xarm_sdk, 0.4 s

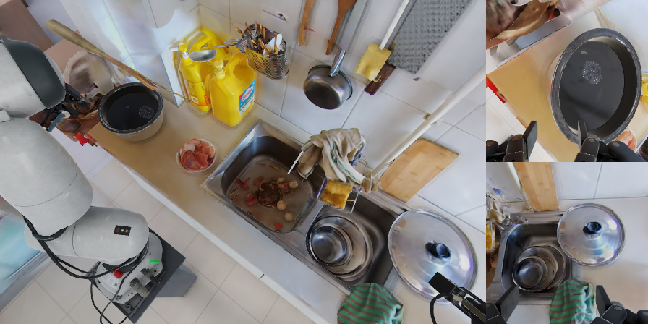R 346 -375 389, 47 0 -88, -3 -100 -2, 88. L 236 784 195, 43 -25 -87, 73 -48 49, 51. Camera 98 -40 958, 36 27 -89, 59 -81 0
right.set_servo_cartesian([346.4, -375.0, 388.7, -178.5, -28.1, -2.6])
right.set_gripper_position(843)
left.set_servo_cartesian([236.3, 783.6, 194.6, 150.5, -1.3, 57.3])
left.set_gripper_position(482)

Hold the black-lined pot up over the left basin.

right.set_gripper_position(850)
left.set_servo_cartesian([254.3, 788.9, 155.3, 149.8, -0.1, 60.4])
left.set_gripper_position(477)
